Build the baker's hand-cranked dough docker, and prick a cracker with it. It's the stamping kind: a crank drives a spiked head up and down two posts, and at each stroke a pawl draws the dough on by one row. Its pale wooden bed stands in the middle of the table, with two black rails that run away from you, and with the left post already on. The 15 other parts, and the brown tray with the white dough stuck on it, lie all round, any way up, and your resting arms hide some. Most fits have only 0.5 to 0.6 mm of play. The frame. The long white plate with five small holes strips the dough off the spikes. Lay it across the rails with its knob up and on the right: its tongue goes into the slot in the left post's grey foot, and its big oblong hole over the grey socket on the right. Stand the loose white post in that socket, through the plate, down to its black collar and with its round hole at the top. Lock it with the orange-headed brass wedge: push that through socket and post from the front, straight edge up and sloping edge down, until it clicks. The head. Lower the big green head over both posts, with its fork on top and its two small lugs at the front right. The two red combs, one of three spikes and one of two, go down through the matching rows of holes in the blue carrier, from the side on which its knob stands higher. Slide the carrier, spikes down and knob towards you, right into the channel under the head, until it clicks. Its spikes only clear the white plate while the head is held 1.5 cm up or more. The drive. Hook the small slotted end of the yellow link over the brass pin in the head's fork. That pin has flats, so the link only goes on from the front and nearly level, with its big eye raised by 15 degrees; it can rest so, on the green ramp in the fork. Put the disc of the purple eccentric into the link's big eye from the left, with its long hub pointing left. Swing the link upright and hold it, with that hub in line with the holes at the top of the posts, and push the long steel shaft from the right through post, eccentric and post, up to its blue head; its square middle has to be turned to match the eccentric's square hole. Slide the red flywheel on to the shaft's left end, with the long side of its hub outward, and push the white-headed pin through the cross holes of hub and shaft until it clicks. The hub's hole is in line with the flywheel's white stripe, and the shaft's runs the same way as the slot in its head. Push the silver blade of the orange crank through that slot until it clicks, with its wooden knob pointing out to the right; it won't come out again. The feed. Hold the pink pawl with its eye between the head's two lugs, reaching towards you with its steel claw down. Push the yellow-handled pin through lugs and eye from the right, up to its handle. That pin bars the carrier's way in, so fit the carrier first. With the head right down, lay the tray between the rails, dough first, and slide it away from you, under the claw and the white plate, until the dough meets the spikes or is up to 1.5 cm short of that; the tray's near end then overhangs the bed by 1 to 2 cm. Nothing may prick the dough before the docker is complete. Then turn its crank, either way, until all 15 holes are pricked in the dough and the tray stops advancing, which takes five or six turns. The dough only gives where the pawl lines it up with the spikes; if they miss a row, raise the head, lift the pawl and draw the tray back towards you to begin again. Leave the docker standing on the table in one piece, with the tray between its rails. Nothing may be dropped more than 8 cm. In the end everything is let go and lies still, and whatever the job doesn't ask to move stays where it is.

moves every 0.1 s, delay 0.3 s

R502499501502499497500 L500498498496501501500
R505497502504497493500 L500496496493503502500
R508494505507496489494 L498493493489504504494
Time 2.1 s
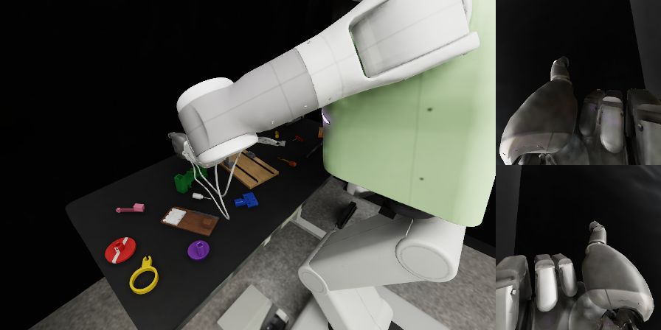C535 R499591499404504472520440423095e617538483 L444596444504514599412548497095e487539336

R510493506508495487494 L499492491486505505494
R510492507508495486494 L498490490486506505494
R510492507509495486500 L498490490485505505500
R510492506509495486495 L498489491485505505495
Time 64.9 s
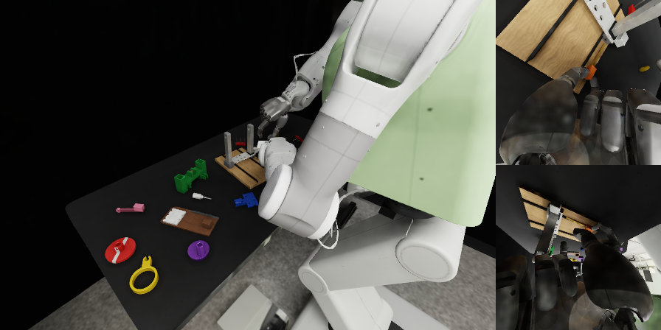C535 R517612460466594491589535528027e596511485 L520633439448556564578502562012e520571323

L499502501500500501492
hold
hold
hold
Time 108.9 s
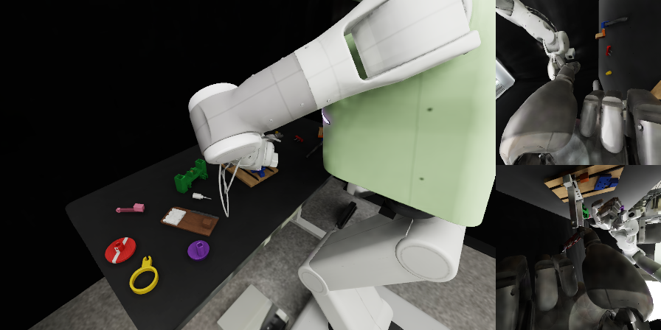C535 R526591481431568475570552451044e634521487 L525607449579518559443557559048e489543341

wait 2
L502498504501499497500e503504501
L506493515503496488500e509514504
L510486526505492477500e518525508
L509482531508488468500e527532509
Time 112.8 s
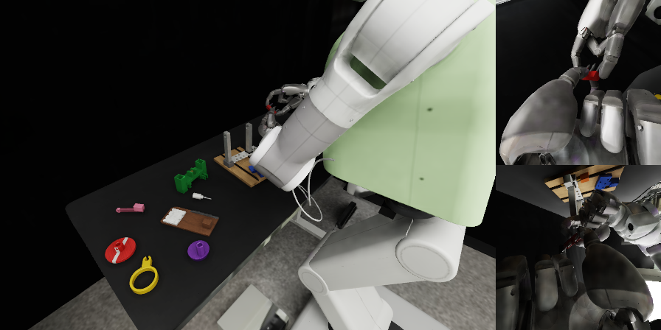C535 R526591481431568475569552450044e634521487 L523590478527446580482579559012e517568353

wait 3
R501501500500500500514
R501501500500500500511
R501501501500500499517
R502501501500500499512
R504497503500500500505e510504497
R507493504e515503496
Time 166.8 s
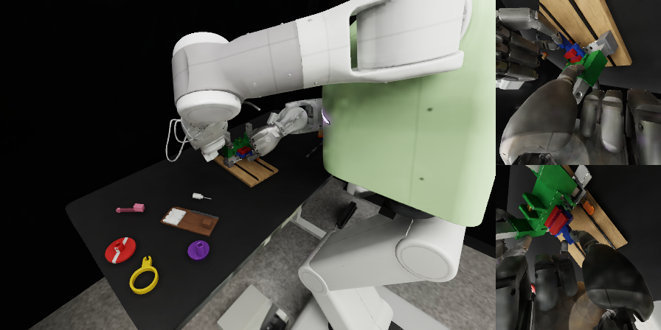C535 R502621441450570552575505566014e617572450 L478613445541584536432501573030e483526346

R499500501
R498500502500500501490
R497500503
R497500503
R497500502499500501490
R498500501
R498500501
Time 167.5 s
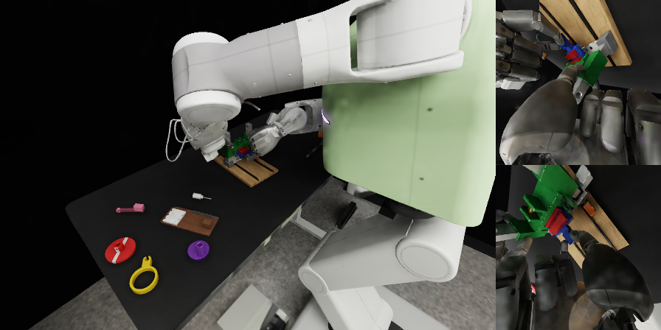C535 R502622442450569552575505566014e616572450 L478613445541584536432501573030e483526346

R497499502
R497499503
R497499502
R498499502
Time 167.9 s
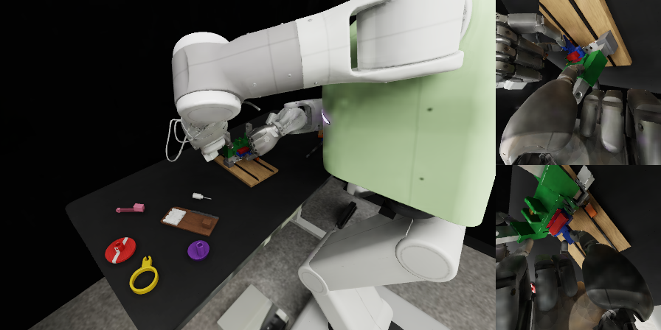C535 R501622443449569552575506566014e616572450 L478613445541584536432501573030e483526346

R498500502
R497500502e499502496
R497499503e498502495
R500500500
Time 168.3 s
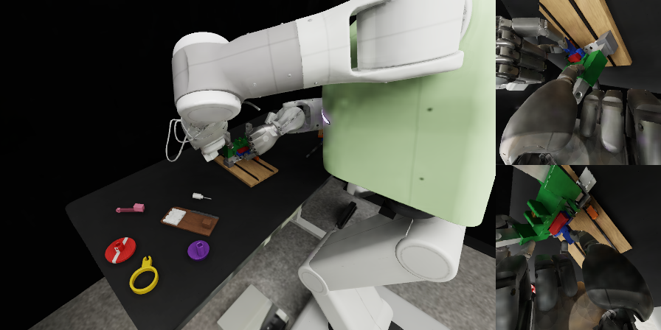C535 R500622444449569552575506566014e615572450 L478613445541584536432501573030e483526346

R500500500
hold
hold
hold
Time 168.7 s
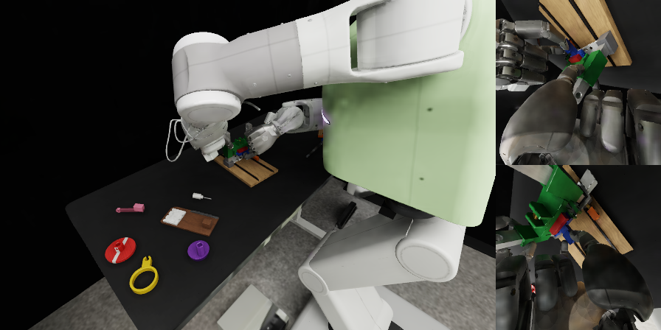C535 R500622444449569551575506566014e615572449 L478613445540584536432501573030e483526346

R499500501
R498500502499500500490
R497499503
R500500500
R500500500
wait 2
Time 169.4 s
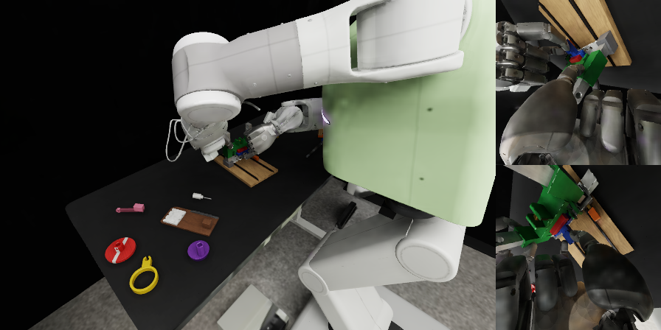C535 R499622445449570551575507566014e614572450 L478613445540584536432501573030e483526346

hold
R499500501499499500490
R498500503
R499498504499500500490
R500500500
R500500500
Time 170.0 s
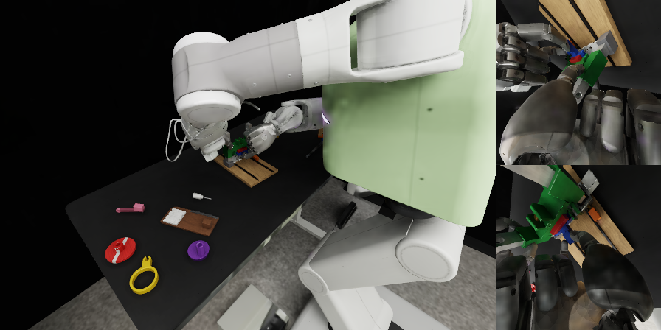C535 R499622445449570550575507566014e614572450 L478613445540584536432501573030e483526346

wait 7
R499500501500500501490
R498501502500499502490
R498501503501499502490
R498501503
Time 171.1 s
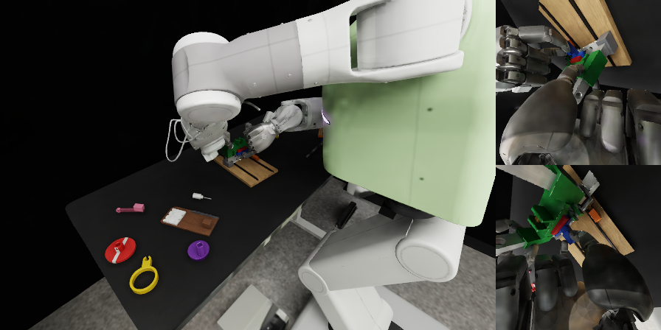C535 R498622445449570549575508566014e614572450 L478613445540584536432501573030e483526346

R498500503
R498499503
R498499503
R497500503e499503495
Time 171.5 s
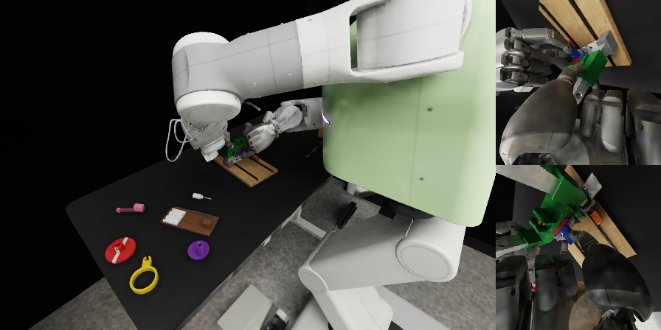C535 R498622446447569549574509567014e614572450 L478613445540584536432501573030e483526346

R498500503500501501490e499503494
R500500500500500500490
hold
hold
